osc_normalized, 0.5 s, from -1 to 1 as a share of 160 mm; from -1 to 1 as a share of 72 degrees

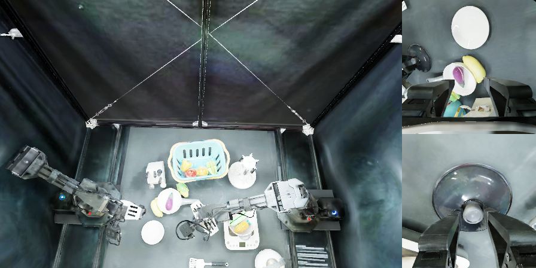R -61 -34 28, 0 0 -100, 81 58 0, 25. L -48 239 143, 0 -40 -92, 24 89 -38, 44. Camera -217 14 1241, 44 -1 -90, 2 -100 3

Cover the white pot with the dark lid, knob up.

[-0.002, -0.039, 0.622, -0.009, 0.003, 0.001, 1.00, 0.000, 0.000, 0.000, 0.000, 0.000, 0.000, -0.39]
